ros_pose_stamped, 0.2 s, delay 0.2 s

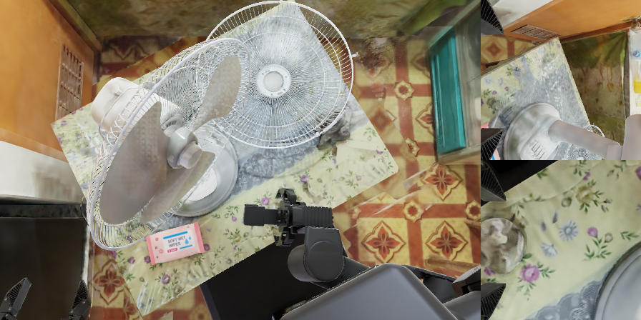R 212 -42 8, 6 14 -99, 91 -41 0, 97. L 261 439 255, 75 -31 -59, -38 -92 0, 108. Camera 231 61 1047, 15 -6 -99, -35 -94 0
right_pose: {position: {x: 0.2125, y: -0.0416, z: 0.0076}, orientation: {x: -0.836, y: -0.543, z: -0.064, w: 0.043}}
right_gripper: {position: 0.0970}
left_pose: {position: {x: 0.2612, y: 0.4392, z: 0.2555}, orientation: {x: 0.875, y: -0.172, z: 0.445, w: 0.089}}
left_gripper: {position: 0.1080}

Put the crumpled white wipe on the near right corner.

right_pose: {position: {x: 0.2122, y: -0.0419, z: 0.0063}, orientation: {x: -0.836, y: -0.543, z: -0.064, w: 0.043}}
right_gripper: {position: 0.0568}
